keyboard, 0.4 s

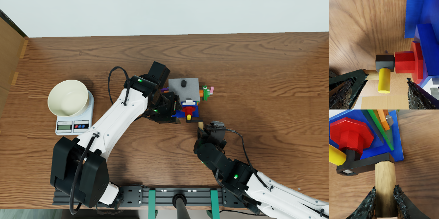R 111 704 165, -20 55 81, 94 34 0, 17. L 21 656 214, 55 83 -9, 13 2 99, 46. Camera 799, -4 94 34, 100 4 0

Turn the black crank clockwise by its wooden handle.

R> x9 L> a52 r5 w8 q7 l2 z14
